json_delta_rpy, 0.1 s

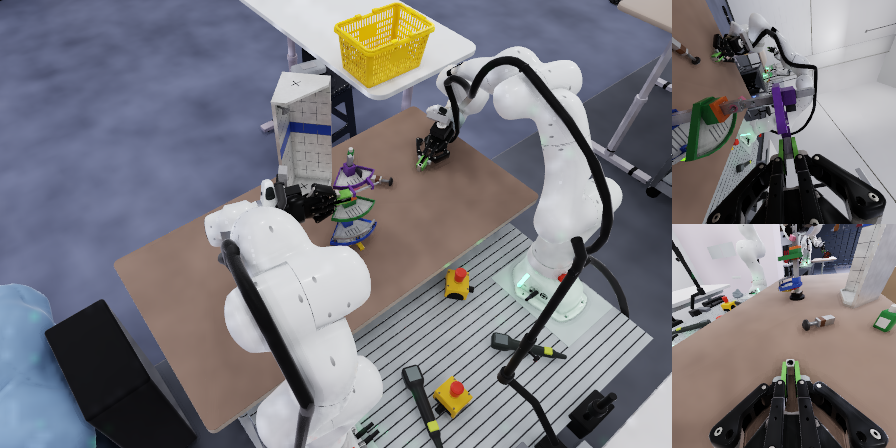R 503 -368 16, -28 90 -34, 96 29 0, 13. L 363 73 272, -31 -95 0, -6 2 100, 14. Camera -274 578 1171, 50 -38 -78, -60 -80 0

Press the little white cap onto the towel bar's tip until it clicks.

{"right": {"position": {"x": -0.3, "y": 1.4, "z": 16.8}, "rotation": {"roll": -0.7, "pitch": -0.2, "yaw": 0.0}, "grip": 0.00}, "left": {"grip": 0.00}}
